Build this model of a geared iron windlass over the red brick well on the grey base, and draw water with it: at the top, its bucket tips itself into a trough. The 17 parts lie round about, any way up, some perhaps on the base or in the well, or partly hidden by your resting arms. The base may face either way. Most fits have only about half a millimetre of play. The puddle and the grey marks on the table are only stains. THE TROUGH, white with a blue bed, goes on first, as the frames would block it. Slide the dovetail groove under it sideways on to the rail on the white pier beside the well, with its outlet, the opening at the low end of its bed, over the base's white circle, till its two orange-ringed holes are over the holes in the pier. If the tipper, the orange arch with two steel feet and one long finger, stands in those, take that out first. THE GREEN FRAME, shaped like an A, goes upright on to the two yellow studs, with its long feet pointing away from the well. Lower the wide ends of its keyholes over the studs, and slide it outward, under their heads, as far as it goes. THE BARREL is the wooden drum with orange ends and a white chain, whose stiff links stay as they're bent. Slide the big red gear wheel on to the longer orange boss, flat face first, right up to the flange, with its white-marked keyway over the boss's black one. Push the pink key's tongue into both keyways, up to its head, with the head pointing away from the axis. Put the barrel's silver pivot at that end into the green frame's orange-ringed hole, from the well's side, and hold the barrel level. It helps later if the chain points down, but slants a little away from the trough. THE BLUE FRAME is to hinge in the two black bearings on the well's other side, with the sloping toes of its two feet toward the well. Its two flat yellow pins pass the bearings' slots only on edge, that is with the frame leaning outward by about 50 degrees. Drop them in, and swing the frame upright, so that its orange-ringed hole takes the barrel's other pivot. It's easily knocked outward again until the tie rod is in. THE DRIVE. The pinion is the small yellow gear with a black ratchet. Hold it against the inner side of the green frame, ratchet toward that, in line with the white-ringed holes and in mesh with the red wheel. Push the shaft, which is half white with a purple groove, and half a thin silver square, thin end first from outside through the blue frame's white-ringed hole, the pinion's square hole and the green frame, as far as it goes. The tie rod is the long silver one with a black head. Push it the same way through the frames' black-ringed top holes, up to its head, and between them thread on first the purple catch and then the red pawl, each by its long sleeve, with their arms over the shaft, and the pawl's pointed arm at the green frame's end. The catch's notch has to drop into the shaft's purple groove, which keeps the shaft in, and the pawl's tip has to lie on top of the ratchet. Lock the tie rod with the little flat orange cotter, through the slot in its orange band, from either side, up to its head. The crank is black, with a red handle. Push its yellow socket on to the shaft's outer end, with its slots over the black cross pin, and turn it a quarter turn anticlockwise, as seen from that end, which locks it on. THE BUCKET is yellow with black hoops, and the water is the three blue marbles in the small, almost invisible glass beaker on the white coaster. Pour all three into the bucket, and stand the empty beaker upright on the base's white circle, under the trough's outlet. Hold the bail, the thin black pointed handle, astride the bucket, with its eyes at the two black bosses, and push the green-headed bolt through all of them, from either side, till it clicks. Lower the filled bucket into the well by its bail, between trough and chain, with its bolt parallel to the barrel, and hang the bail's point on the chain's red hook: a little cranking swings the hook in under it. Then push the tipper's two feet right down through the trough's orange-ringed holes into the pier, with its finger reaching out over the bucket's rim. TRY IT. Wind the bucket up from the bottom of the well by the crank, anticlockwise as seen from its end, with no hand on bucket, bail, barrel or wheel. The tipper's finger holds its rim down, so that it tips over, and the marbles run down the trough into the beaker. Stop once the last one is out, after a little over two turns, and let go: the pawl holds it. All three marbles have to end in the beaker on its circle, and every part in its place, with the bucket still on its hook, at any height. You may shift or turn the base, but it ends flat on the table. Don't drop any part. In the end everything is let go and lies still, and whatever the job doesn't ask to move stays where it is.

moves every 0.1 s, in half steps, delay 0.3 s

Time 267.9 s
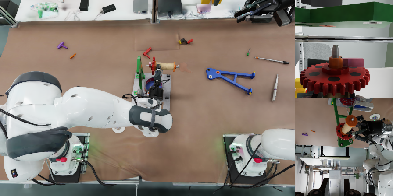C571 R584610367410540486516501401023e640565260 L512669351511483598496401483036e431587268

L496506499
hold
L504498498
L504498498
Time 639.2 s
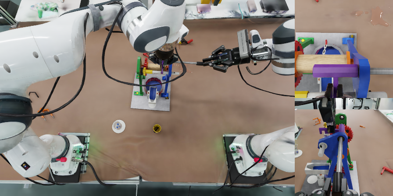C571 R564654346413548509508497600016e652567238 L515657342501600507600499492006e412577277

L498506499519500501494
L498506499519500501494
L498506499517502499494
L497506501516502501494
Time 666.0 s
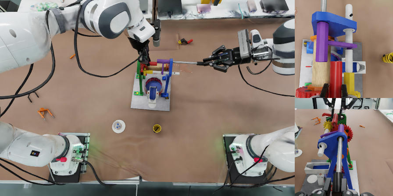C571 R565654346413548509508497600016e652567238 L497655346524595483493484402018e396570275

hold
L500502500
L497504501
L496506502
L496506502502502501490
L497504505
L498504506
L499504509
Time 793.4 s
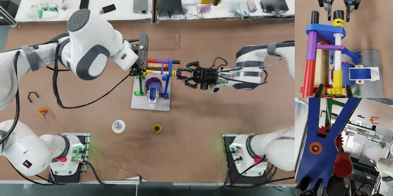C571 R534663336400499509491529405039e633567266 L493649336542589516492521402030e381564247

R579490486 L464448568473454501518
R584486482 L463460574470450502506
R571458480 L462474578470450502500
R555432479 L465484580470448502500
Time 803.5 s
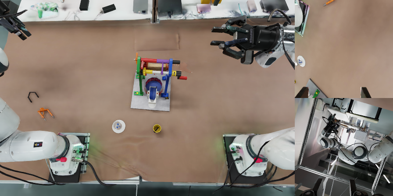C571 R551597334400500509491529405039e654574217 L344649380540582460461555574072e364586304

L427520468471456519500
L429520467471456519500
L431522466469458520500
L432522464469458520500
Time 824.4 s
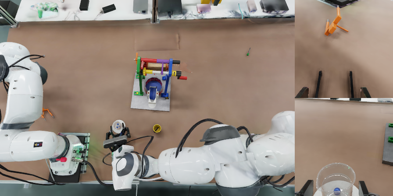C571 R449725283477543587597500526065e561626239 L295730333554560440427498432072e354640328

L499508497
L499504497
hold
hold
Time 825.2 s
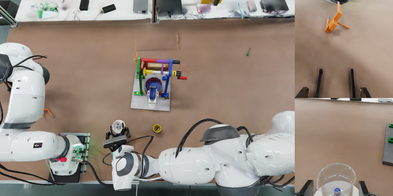C571 R449725283477543587596499526065e561626239 L295731333553562442427499432072e356641328

R501500498500502500460 L503502499500500500460
R501500498500502500460 L501502498500500500460
R503500499500502500460 L500502500
hold
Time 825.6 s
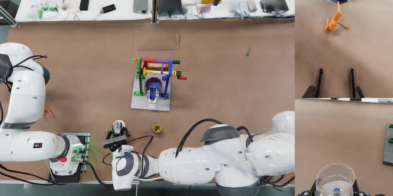C571 R449725283477543587596499526044e561626239 L295731333553562442427499432056e356641328

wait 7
R503478499 L500480500
R503458499 L500460500
R518436495498510499490 L506442502505504496490
R536416490498518499490 L514428504508508491490
R562414479493532500490 L530422506515518481490
R580420470490542501490 L540418508519524475490
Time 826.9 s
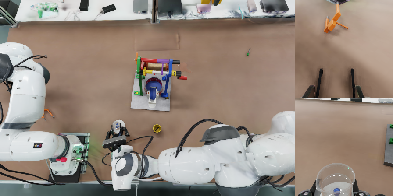C571 R448723283477542588597500526044e561625239 L294730333552562442426499432056e357640328

R568444474493532500490 L537434503513520477490
R571462473493534500490 L540434498514524476490
R577476475490540501490 L539436495513528473490
R588484472489548502490 L545434494517534468490
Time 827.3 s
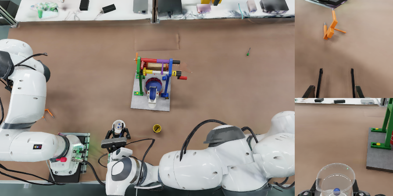C571 R455713281490545589599501510044e562621238 L296723335551564443421509440056e360636329

R590486466489552505490 L548432496519538467490
R590490466490554508490 L553434497521538466490
R588496465490554508490 L554436498521540466490
R587504467491556506490 L553442497519540465490
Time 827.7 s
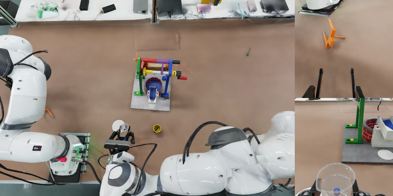C571 R464711277506548587600500493044e563619237 L300718336550564442415522452056e364632329

R587508467491556506490 L551446496519540467490
R586512469489556505490 L548450496519542467490
R585516470489556505490 L547452495519542467490
R584512472489556505490 L547452495518544469490
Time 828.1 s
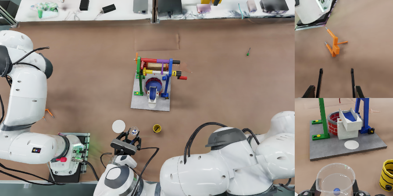C571 R480710271530553579593500464044e563620237 L307711337548563439413543476056e370626328

R584508472489556505490 L544454496518544469490
R558500481489540509490 L544454496518544469490e520420470
R536490490487526513490 L544456496518544469490e518420466
R524482497482514519490 L543456497518544469490
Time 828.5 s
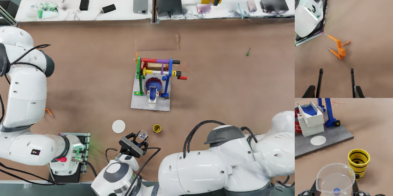C571 R492714266549558565580499440044e563620239 L314707338545562436419558500056e375620327

R521478497475508527490e553382533 L543454497518544469490
R524476499472506532490e568362536 L541454496517546468490
R532470502471504533490 L538456497516548470490
R538468504469504532490 L538458497516548470490
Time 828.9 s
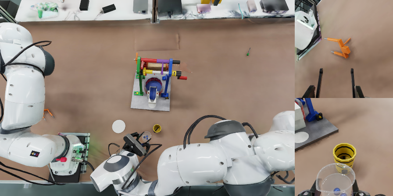C571 R495716264553565554572498431044e563617242 L320705338540562433431569523056e380613325

R543472505469504532490 L537458498517548471490
R544476503467502531490 L536458497516548472490
R543480500467500531490 L536458497516548472490
R541480496467500531490 L534458499514548471490
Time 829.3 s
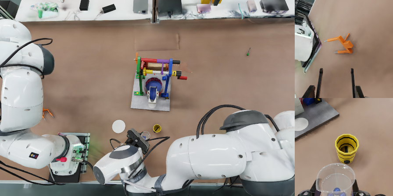C571 R493715264543579544572500430044e569605246 L326702338536562430448576540056e384608322

R541480493467500531490 L533458498514550471490
R541478493466500533490 L532458500514550471490
R539476492466500533490 L529458500515550474490
R541480496470500530490e586432519 L531458501515550474490
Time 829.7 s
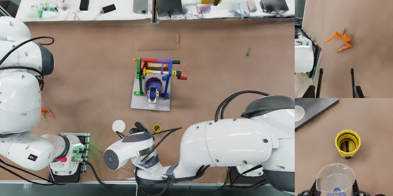C571 R494714265528592528571500429044e579591253 L333700339529563427475578557056e388602317

R543482497472498527490e581440516 L529458503515550474490
R543486497475498527490 L528458502513552473490
R540488498475498527490 L527458503513552473490
R539490502475500527490 L526458505512552475490
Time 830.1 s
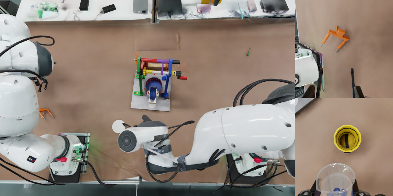C571 R494713265513598512571500429044e587584257 L339698339521564426501576565056e391596313

R539488502476500525490 L524458507514552476490
R537486498483500518490 L513462506511538483490e476442446
R536484497487500516490 L511462505510536485490
R532482492490500515490 L507462507511534488490
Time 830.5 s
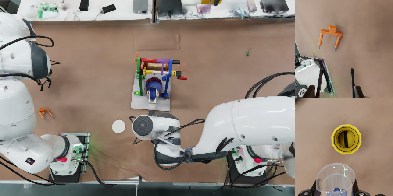C571 R495714266502600501571499430044e592580260 L344696338514565425525571566056e393591308

R530482491490500515490 L506462509511534488490
R529482493492500512490 L501464510510526492490
R529482496493498510490 L502464511509526494490
R529482496493498510490 L501466510507528493490
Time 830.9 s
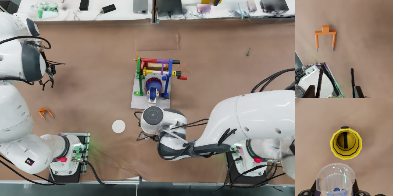C571 R497715267492599492571499429044e596578262 L348694338507566426545564562056e393586303

R529482496492500512490 L502464511508532491490
R531482497492500512490 L501464513508530491490
R531482497494500508490 L498466513509522497490
R528482497498500506490 L491466513507516500490
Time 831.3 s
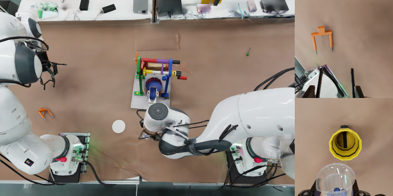C571 R497715267489599488571499429044e597577263 L350693338504567426554560558056e393584301

R525482495 L487468513508510503490
R524482492 L484468513508508503490
R524482492 L484470513507508504490
R526482493 L484468513507508504490
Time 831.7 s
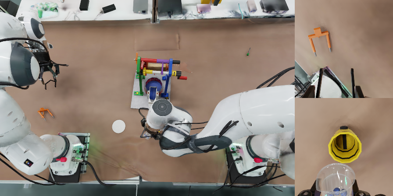C571 R498715268485598484571499429044e598577264 L352693338501568427563557553056e393582298

R526482493 L484468513507508504490
R526482493 L486468514507508504490
R525482495 L486468514507508504490
R525482495 L486468514507508504490
R525484495 L486468514506508506490
R522486496 L488472514505506503490
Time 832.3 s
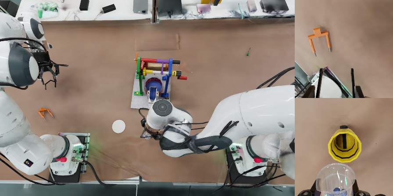C571 R498714267485598484571500429044e598577264 L352693338501569427563556553056e393581298

R519490496 L492478512
R517492497 L492484509
R513494499 L491488506
R511494498 L491490506
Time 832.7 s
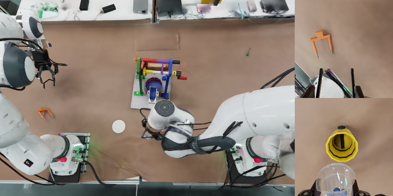C571 R499713267484597484571500429044e600576264 L351691339498570428565555552056e392580296

R510496499 L494490506
R510496499 L494490506
R507496500 L494490506
R506496499 L494490506
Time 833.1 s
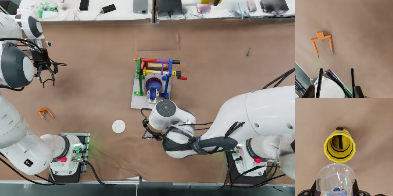C571 R500713267484597484571500429044e600575263 L351690339498570428565555552056e392580296

R506496499 L496492507
R506496499 L496492507
R506496499 L498494506
R506496499 L498496506
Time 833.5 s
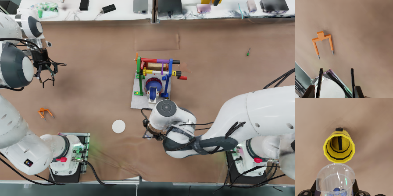C571 R500713267484597485571500429044e601575263 L351690339497570428565556552056e391579296

R504496498 L498496506
L497498505
L497498505
L497498505
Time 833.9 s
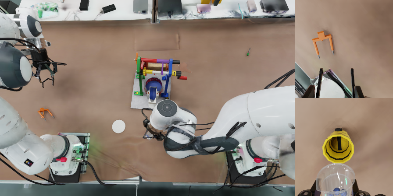C571 R501713267484597485571501429044e601575263 L351689339497570429565555552056e391579295

L497498505
L497498505
L498498506
L499498504
L499498504
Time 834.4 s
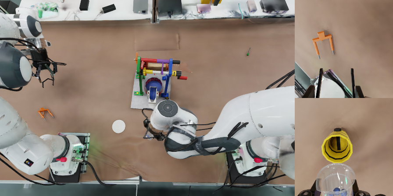C571 R501712267484597485571501429044e602575263 L351689339497570429565555552056e391579295

hold
hold
R501502503494500506490 L509494501502514494490
R502502504488500511490 L519490503502530487490
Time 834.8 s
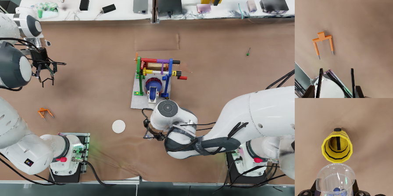C571 R501712267484597485571501429044e602575263 L350689339497570429564556553056e390579295

R504502508489498509490 L528488504504542479490
R506502509495498504490 L535486502505550474490
R504502505 L538488497505552474490
L539490492503554473490
R500500493 L538490490503554473490
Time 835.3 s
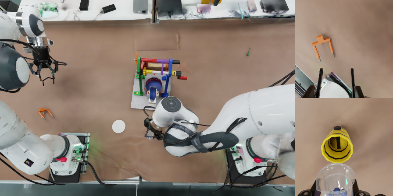C571 R501712267480596480571500429044e602575264 L352688341491571430573552544056e390578293

R499500494 L537492491503554473490
L536492490503554473490
L536492490502556475490
L536492490499556476490
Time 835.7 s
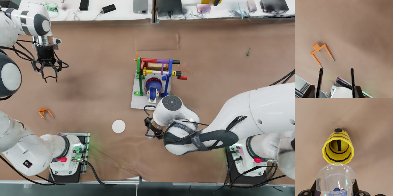C571 R501712268479596479571500429044e603575265 L357685343482574436587542524056e389574287

L536492490499556476490
L537492491498556477490
L534492492497558479490
L534492492497558479490
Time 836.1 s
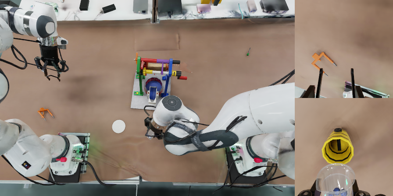C571 R501712267479596479571500429044e603575265 L362683343473578443595533500056e387570280

L534492492498558482490
L536492490498558482490
L536492490495558482490
L536492490495558482490
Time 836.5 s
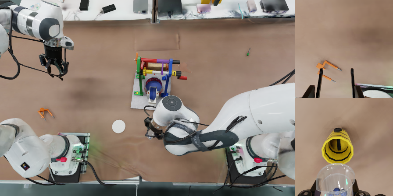C571 R501712267479596479571500430044e603575265 L366681344466580450594526477056e384568275

L536492490494558484490
L534492492494560487490
L537492491493560488490
L537492491493560488490
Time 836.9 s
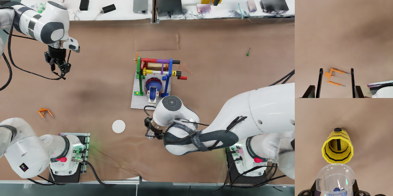C571 R501712267479596479571500430044e603575265 L372678345458583462584519448056e380566268

L537492491492560490490
L536492490492560490490
L536492490493560493490
L535492487492560494490
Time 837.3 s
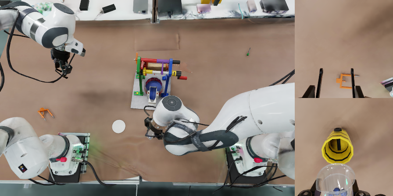C571 R501712267479596479571500430044e603575265 L377675347452584474566515426056e376565263

L535490487492560494490
L537490488491560496490
L537490488491560499490e467500463
L537490488490562501490
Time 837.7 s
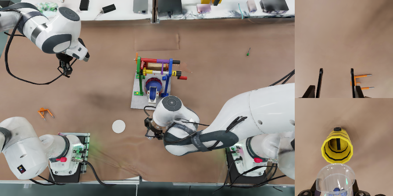C571 R501712267479596479571500430044e602575265 L382672347448585488543513410056e372564258

L535490487492562502490
L532490488491560503490
L532490488491560506490
L534488485491560506490
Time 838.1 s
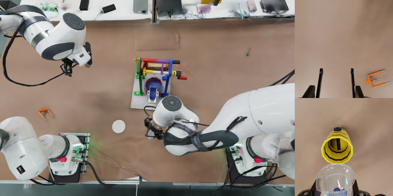C571 R501712267479596479571500430044e602575265 L389668348447584502515512402056e367564253

L537488484490560508490
L537488484491560511490
L536488483492560512490
L533490483491556513490
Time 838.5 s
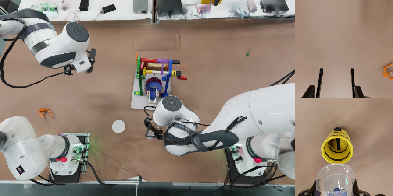C571 R501712267479596479571500430044e602575265 L394665348446583517486511402056e363565249

L529492481492550512490
L526496483491544511490
L514502486493532507490
L512504486493526507490
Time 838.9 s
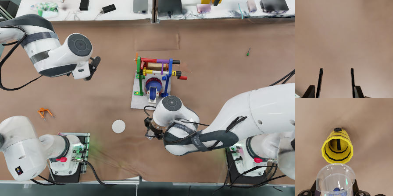C571 R501712267479596479571500430044e602575265 L399661348447580529462509408056e359566245

L511506488492524509490e488504489
L513504487492526509490
L515502488493528510490
L512502489493528510490
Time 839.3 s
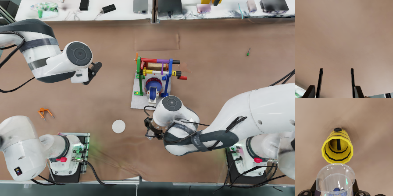C571 R501712267479596479571500430044e602575265 L402658347450578538447507416056e355567243

L505506489493520507490
L501510488492514504490
L498512492492510504490
L498514492492508504490
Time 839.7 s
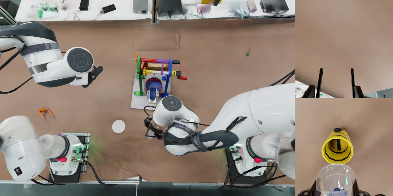C571 R501712267480596479571500430044e602575265 L405657347451576543438505422056e354567242

L498514492492508504490
L498514492492506504490
L500514493493506503490
L500514493493506503490
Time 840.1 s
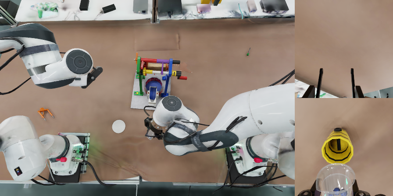C571 R501712267480596479571500430044e602575265 L405656346452575544436504423056e353568241

L500514493493506503490
L498514492493506503490
L498514492493506503490
L500512493493506503490
L499510494493506503490
L501510496493506503490
L501510496494504501490
L501510496494504501490
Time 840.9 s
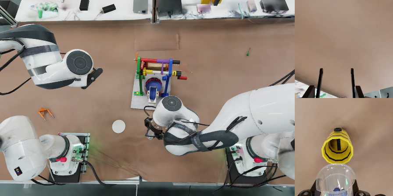C571 R501712267480596479571500430044e602575265 L405657346451575544436503424056e353568241

L501510496494504501490
L499510494494504501490
L499510494494504501490
L499510494494504501490
L499510494494504501490
L499510494494504501490
L501508496
L501506496
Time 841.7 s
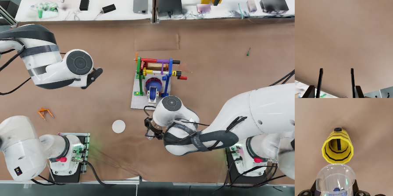C571 R501712267479596479571500430044e602575265 L405657346451576544435503424056e353568241

hold
hold
hold
R502500501496500507490
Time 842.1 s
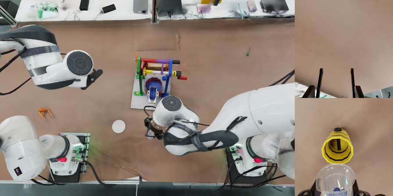C571 R501712267480596479571500430044e603575265 L405658345452576544434501425056e353568241

R502500504489500512490
R504500505484500516490
R508502510485500519490
R509504511489500517490
R511504509492500516490
R508504506493500514490
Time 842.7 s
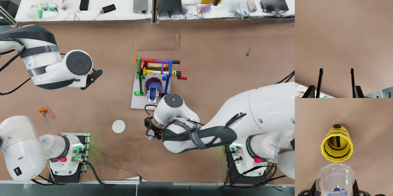C571 R501712267476594474571499430044e603575265 L405658345452576543434501425056e352568241

R507502504494502513490
R507504507494502513490
R507504507494502513490
R509504508494500513490
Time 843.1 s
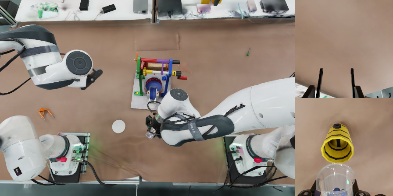C571 R501711267471590469571498430044e604574267 L405658345452576543434501425056e352568241

R510504507494500513490
R510504507492500512490
R511504505492500512490
R512504503492500512490
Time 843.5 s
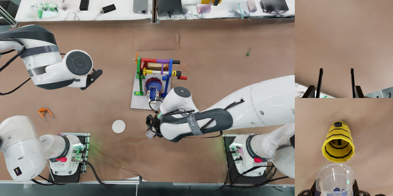C571 R501711268466587465571499430044e605574269 L405658345452576543434501425056e352568241

R511504502492500512490
R512504501491500511490
R512504501489502512490
R512504503489502512490
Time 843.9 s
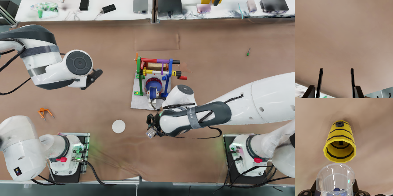C571 R501710268462584462571500430044e605574270 L405658345452576543434501425056e352568241

R512504503489500512490
R512504503491500511490
R511504502492500512490
R511502502491502513490
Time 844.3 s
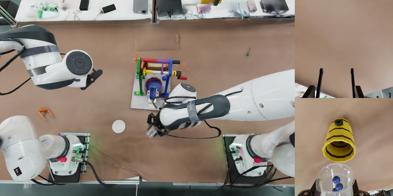C571 R501710268458581458571500429044e606575271 L405658345452576543434501425056e352568241

R511502502491502513490
R512504503488502514490
R512504503488502514490
R512504503488502514490
